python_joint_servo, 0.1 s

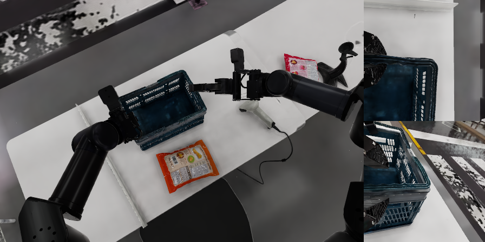R joints -49 -61 69 -80 -123 23 2, 566 -262 177, 61 53 -59, -8 -70 -71, 47. L joints -78 15 -94 -58 126 34 47, 597 27 152, 38 -7 -92, -9 -100 4, 13. Camera 225 17 1068, 27 -17 -95, -54 -84 0
right.servo_j([-0.858, -1.071, 1.213, -1.389, -2.150, 0.401, 0.028])
right.gripper.move(0.047)
left.servo_j([-1.358, 0.262, -1.640, -1.008, 2.207, 0.597, 0.820])
left.gripper.move(0.013)

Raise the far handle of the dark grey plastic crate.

right.servo_j([-0.876, -1.074, 1.197, -1.448, -2.175, 0.405, -0.033])
left.servo_j([-1.357, 0.261, -1.638, -1.007, 2.209, 0.601, 0.816])
left.gripper.move(0.000)
